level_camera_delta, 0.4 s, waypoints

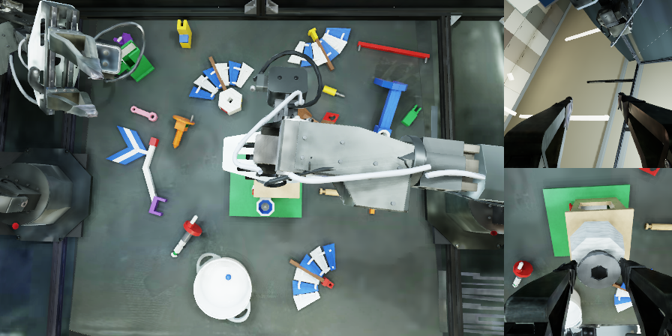R 31 489 48, -1 100 6, 100 1 -5, 38. L -211 375 131, 77 -30 -57, 35 -54 76, 43. Camera 694, -2 100 9, 100 2 0

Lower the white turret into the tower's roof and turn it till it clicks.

R504495491494498498462 L500500500500500500501
